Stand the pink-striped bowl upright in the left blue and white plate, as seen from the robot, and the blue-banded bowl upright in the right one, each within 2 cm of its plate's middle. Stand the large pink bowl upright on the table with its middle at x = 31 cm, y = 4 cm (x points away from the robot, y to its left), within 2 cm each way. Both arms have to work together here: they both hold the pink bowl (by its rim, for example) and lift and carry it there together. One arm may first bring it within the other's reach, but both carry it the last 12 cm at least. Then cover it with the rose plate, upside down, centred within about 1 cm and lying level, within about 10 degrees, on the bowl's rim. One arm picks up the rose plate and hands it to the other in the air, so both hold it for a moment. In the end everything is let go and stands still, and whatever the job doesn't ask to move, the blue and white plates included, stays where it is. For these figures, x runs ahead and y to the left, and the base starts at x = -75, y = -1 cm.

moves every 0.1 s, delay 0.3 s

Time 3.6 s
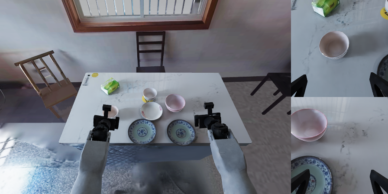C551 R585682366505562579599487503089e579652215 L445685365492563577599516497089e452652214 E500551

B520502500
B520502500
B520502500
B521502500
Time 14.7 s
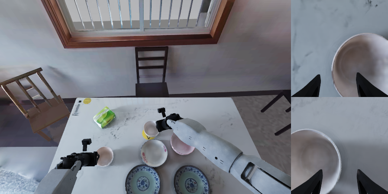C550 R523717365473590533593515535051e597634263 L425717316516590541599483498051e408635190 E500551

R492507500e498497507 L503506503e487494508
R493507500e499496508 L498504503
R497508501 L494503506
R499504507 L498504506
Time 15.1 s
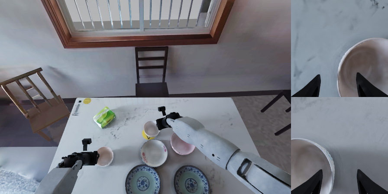C550 R524719369474590535593514534051e595633265 L425721317515590541599484498051e407635193 E500551

R497505504 L500506505e492496508
R495504501 L501504503e489495508
R494502499 L499500502
R495500499 L495497504
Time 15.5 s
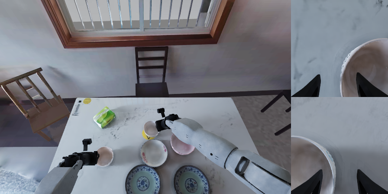C550 R523722368474590535593514534051e594632267 L423723318514590542599485498051e405634195 E500551

R497500500 L497497503
R497500500 L499498502
R497500500 L499499502
hold
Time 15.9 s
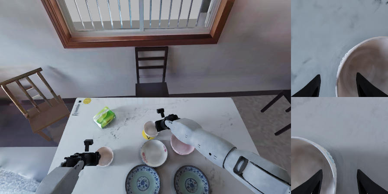C550 R523723369474590534593514534051e593632267 L424724318515590541599485498051e403633196 E500551

hold
hold
hold
hold
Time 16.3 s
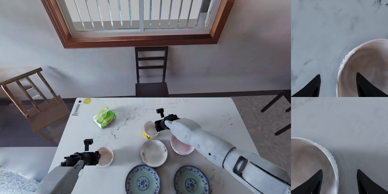C550 R522723368473590534593514534051e593632267 L424724319515590542599485498051e403633197 E500551

R500500500500500500460 L500501499500500500460
R500500500500500500460 L500500500500500500460
R500500500500500500462 L500501500500500500463
R500500500500500500483 L501500500500500500483
R501500500500500500495
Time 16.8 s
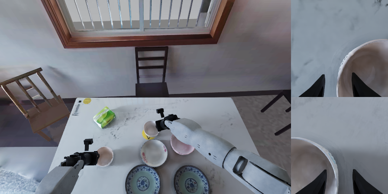C550 R522723368473590534593514534028e593632267 L424724319515590542599485498028e402633197 E500551

R501500499500500500495
R501501500500500500495
R501486499 L503496498
R500471499500501500495 L506491497500501500496
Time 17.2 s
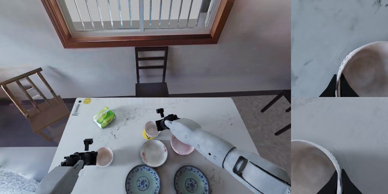C550 R522723369473590534593515534006e593632267 L424724319515590542599485498005e402633197 E500551

R499474500 L505491499
R501472503501502501495 L508489498e488492499
R501468500500502501495 L508486497501501500496e485490499
R500460498500502501495e520493500 L506481498
R500473499e517491504 L505486500501502500496
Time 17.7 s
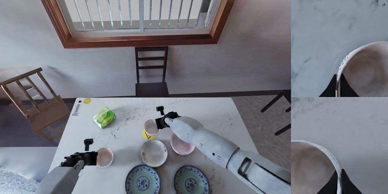C550 R521716368474590535593514534006e596632266 L425722318514590542599486497005e402633196 E500551

R507474495501502501495 L510489497
R512472488501503501495 L513488494500502499496e488491499
R515469481501503501495 L519485493501503499496e486489498
R510485484e524492496 L509489496
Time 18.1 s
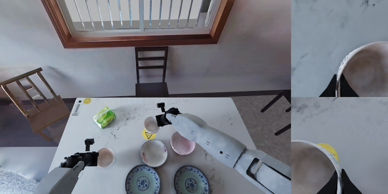C550 R522704367475590535594514531006e602630266 L428717316514590541599487496005e398629194 E500551

R512495478499502500495e527490494 L510493495501502500496
R518494476500503500495 L515494494501502499496
R523486477502504500495 L522493492501503499496e492494501
R517494482 L515495495e489492505
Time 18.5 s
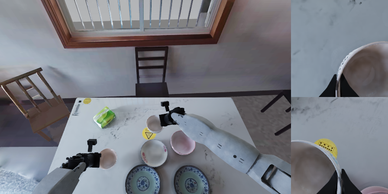C550 R526696360476590535595515527005e610630261 L432714314515590541599486493005e394627194 E500551

R515500477500502500495e524492487 L514496493
R515500471500503501495e527491484 L511494498501502500496
R519498466500503501495 L519494496501503499496e496497502
R519497482501503500495 L516497495e493495504
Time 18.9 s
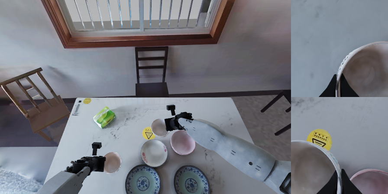C550 R533693353479590538596513523005e620627256 L439713309517590539598485490005e393625193 E500551

R519500479500503500495 L516497494
R518499472500503500495 L515495496501502500496
R518496467500503501495 L519494495502502500496
R516500478 L516497495
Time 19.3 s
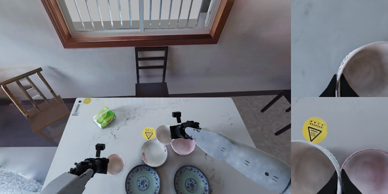C550 R540694342480590538597513520005e629625249 L445713306518590539598485488005e392624193 E500551

R519501479500503500495 L517498493500502499496e495497504
R518499473500503500495 L519499492500502499496e495497505
R517496467500503501495 L523497491500503498496
R516499477 L512494500
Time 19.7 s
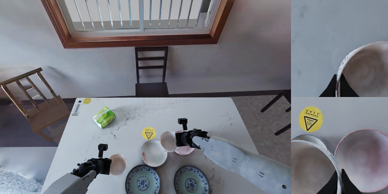C551 R545696336481590539598514517005e636625245 L448714308517590540598487487005e392627196 E500551

R518501476500503500495 L513495500502501500496
R519500473500504500495 L518497495501502500496
R518496468500503501495 L522496493501502499496e500501503
R516499477 L520497494500502498496e498499504
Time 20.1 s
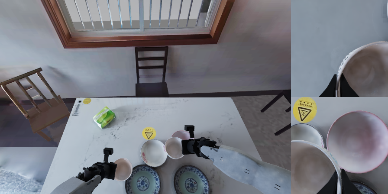C551 R551696326482590539598514513005e643621238 L455714304519590538598486484005e392626196 E500551

R518501477500502500495 L517496496
R518500473500503500495 L514495498502502500496
R518498467500504501495 L519495496502502499496
R516499479e512488482 L516496497
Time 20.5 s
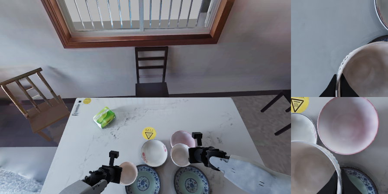C551 R558695317483590540599514510005e649616232 L462715300520590537597486482005e392627197 E500551

R516506477e510490482 L519499494500501498496
R515509474500502500495 L520500492500502499496e502503503
R513510471 L521500492e502503504
R518518473500502499495 L521501494
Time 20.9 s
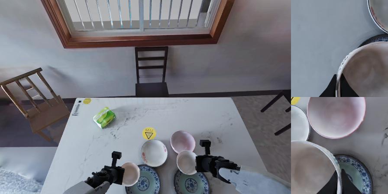C551 R565696307485590541599514505005e655610225 L466714299520590538597487479005e393628196 E500551

R516524475 L520503495501501499496
R511519482500502500495 L516502498
R508523486 L516506498
R506528488 L516511496
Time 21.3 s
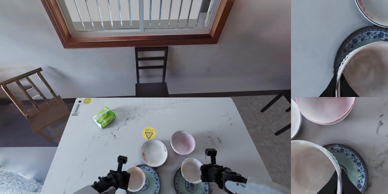C551 R570701298486590542599514503005e658606219 L473716294521591537597487477005e395629197 E500551

R504519494 L512508498501501499496
R503518494 L510507499e503503504
R500518495 L509507501
R500520495 L506507503
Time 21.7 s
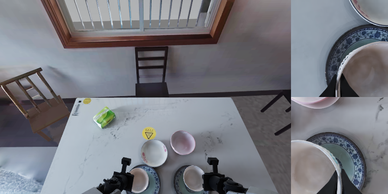C551 R574711292487590542599514502005e658607216 L477719293521590537596487477005e398631196 E500551

R500514496 L505504504
R501510497e496506493 L508502502
R499508498 L507502502
R499510496 L506502501
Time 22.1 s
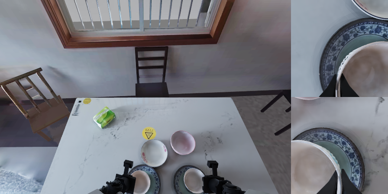C551 R576718290487590542599513502005e656609215 L479723291521590537596488476005e399632197 E500551

R498510494 L506502501
R498507497 L506501501
R499506498 L506502501
R500507498 L506502500
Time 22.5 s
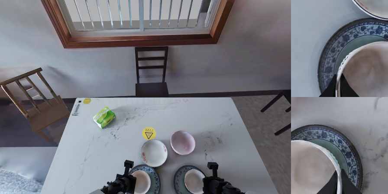C551 R577721290487590542599513502005e655611213 L479724292521590538596488476005e400633197 E500551

R499506499 L506501501
R498503499 L504501500
R498501500 L503501500
L503501500
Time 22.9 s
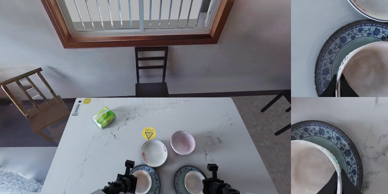C551 R577724289487590542599513502005e654612213 L481724292522590538596487476005e401634197 E500551

L503501500
R498500499 L503501499
L502501499
hold
hold
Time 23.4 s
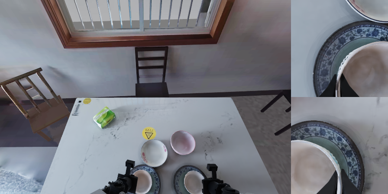C551 R577724289487590542599514502005e654612213 L481724292522590539596487476005e401634197 E500551

R499500500500500500540 L501500499500500500540
R500500500500500500540 L501500499500500500540
R501492498499500500539 L498486498500500500540
R503483496499500500519 L494472497500500500519
R506469495500500500506 L503457502500500499506
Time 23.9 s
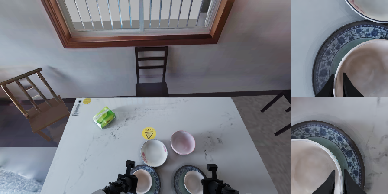C551 R576724289487590543599514502023e654612213 L482725292522590538596486476023e401634197 E500551

R513462497 L505453510
R511468506 L518467519500499499500
R508478515500501500500 L527481526
R505483520500502500500 L530491529
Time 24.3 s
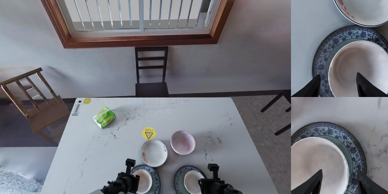C551 R575716287485589542599516502051e657608213 L483714291523590538596486476051e400633196 E500551

R503488514 L522494520501499499500
R502493519500502500500 L521496520501498499500e514511521
R501497524 L523498523e516512526
R500497529500503500500 L526499528500499499500
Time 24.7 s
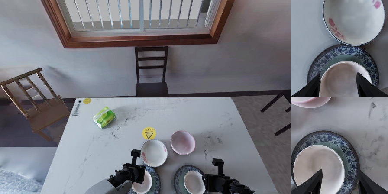C551 R577708292485589542599516500051e660603214 L491706301523589539596485477051e406638201 E500551

R500497524e493512503 L518493527
R499498521500502500500e492512502 L521493524
R500500522499503500500 L523497523499499499500
R499502524499503501500 L526499527e524511528
